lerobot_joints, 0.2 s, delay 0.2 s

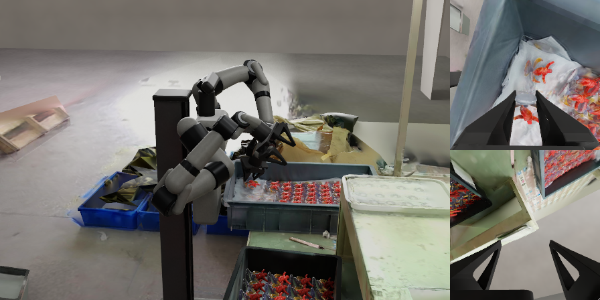R joints 46 70 126 -141 26 -41 -86, 324 -253 370, 78 1 -62, 30 87 39, 89. L joints -101 47 -116 -128 -84 -67 -11, 179 184 89, -26 26 -93, 88 45 -12, 35. Torso joints 520. Base. Camera 287 -1860 963, -10 93 -34, 99 10 0
{"right_j1.pos": 45.7, "right_j2.pos": 69.8, "right_j3.pos": 126.1, "right_j4.pos": -141.4, "right_j5.pos": 26.4, "right_j6.pos": -40.6, "right_j7.pos": -85.9, "right_grip.pos": 99, "left_j1.pos": -100.5, "left_j2.pos": 46.7, "left_j3.pos": -116.1, "left_j4.pos": -128.4, "left_j5.pos": -84.4, "left_j6.pos": -67.4, "left_j7.pos": -11.3, "left_grip.pos": 38, "t1.pos": 520.0, "forward.pos": 0.0, "left.pos": 0.0, "turn_left.pos": 0.0}

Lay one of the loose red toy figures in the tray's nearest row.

{"right_j1.pos": 45.7, "right_j2.pos": 69.8, "right_j3.pos": 126.1, "right_j4.pos": -141.4, "right_j5.pos": 26.4, "right_j6.pos": -40.6, "right_j7.pos": -85.9, "right_grip.pos": 99, "left_j1.pos": -102.0, "left_j2.pos": 46.6, "left_j3.pos": -116.4, "left_j4.pos": -120.7, "left_j5.pos": -66.4, "left_j6.pos": -63.2, "left_j7.pos": -17.6, "left_grip.pos": 33, "t1.pos": 520.0, "forward.pos": -0.2, "left.pos": 0.0, "turn_left.pos": 0.0}
